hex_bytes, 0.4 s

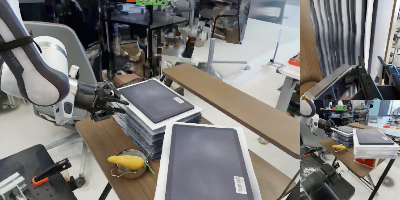R -87 429 675, 79 49 37, 41 -87 28, 26. Camera 572, 0 51 86, 100 0 0

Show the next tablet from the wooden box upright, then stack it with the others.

2DC8D37408AF4F49C8D2D
